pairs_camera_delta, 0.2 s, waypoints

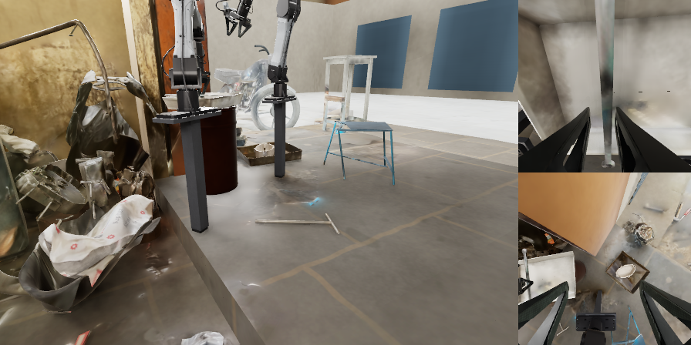R -122 -692 1434, -40 76 51, 48 -29 83, 98. L -246 -321 1183, 2 96 29, 36 -28 89, 35. Camera 495, -2 -95 -32

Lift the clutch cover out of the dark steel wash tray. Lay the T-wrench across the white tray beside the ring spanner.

R: position x=+0 y=+0 z=+0 | L: position x=-2 y=-27 z=-2 rotation rx=+0.9 ry=-0.3 rz=-0.1 grip=+1
